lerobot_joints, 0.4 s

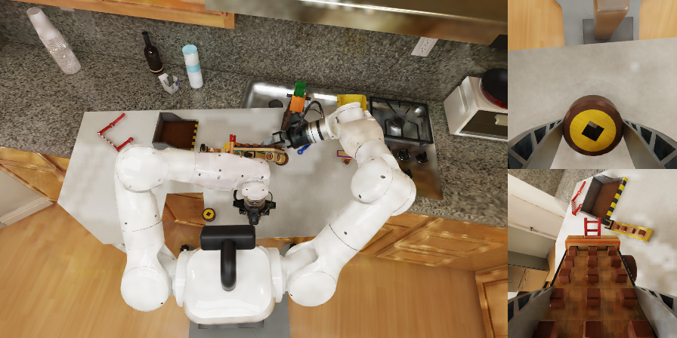R joints -125 56 94 -81 131 41 72, 446 -129 227, 5 86 -50, 38 -48 -79, 78. L joints -40 -84 25 -109 -32 -8 -62, 256 -74 64, -1 1 -100, 7 100 0, 51. Camera -117 -39 1085, 48 -3 -88, -3 -100 2
{"right_j1.pos": -125.5, "right_j2.pos": 56.3, "right_j3.pos": 94.0, "right_j4.pos": -80.5, "right_j5.pos": 131.5, "right_j6.pos": 41.4, "right_j7.pos": 72.4, "right_grip.pos": 90, "left_j1.pos": -40.4, "left_j2.pos": -84.4, "left_j3.pos": 25.2, "left_j4.pos": -109.0, "left_j5.pos": -32.1, "left_j6.pos": -7.6, "left_j7.pos": -62.1, "left_grip.pos": 59}

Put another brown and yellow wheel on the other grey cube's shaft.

{"right_j1.pos": -125.5, "right_j2.pos": 56.3, "right_j3.pos": 94.0, "right_j4.pos": -80.5, "right_j5.pos": 131.5, "right_j6.pos": 41.4, "right_j7.pos": 72.4, "right_grip.pos": 42, "left_j1.pos": -53.6, "left_j2.pos": -66.0, "left_j3.pos": 18.7, "left_j4.pos": -121.7, "left_j5.pos": -38.2, "left_j6.pos": -3.4, "left_j7.pos": -64.8, "left_grip.pos": 12}
